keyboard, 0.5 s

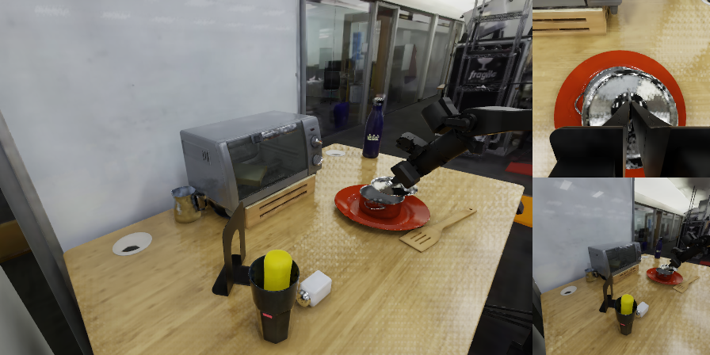R 349 315 648, -42 76 49, 75 -1 66, 1. Camera 423, -1 42 91, 100 3 0

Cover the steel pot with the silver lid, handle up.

> a13 f3 w5 x1
